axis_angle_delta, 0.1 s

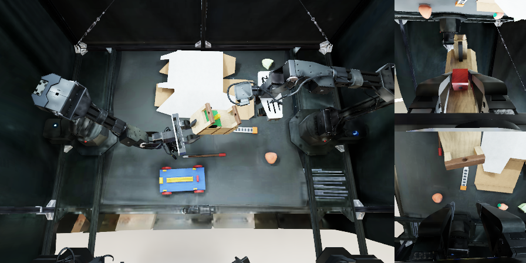R -1 -175 273, -2 16 -99, 99 11 0, 35. L -37 6 167, 21 -97 -8, 98 21 0, 22. Camera -315 26 1022, 30 0 -95, 0 -100 0

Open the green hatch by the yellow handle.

right position: -0.8 4.7 2.7; rotation: -0.74 -0.08 0.67 4.5; gripper: 3.4
left position: 0.0 0.0 0.0; gripper: 0.0
